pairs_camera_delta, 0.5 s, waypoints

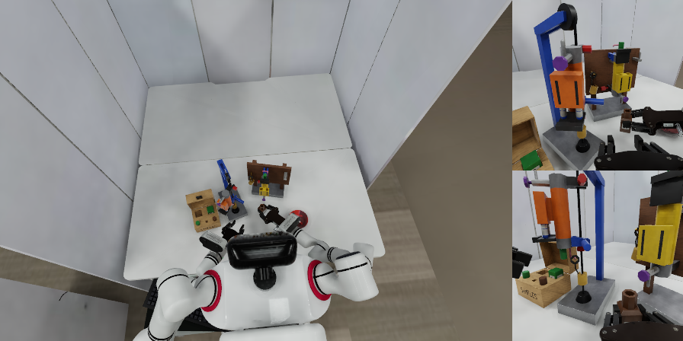R 32 183 1332, -70 -44 56, 68 -64 35, 30. L -79 237 1212, 41 -49 77, 89 38 -24, 35. Camera 1326, -2 -50 -87

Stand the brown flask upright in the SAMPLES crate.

R: position x=-38 y=+26 z=-25 rotation rx=+0.3 ry=-2.6 rz=-5.1 grip=-11 | L: position x=-25 y=+24 z=-10 rotation rx=-3.9 ry=-1.7 rz=+1.0 grip=+1
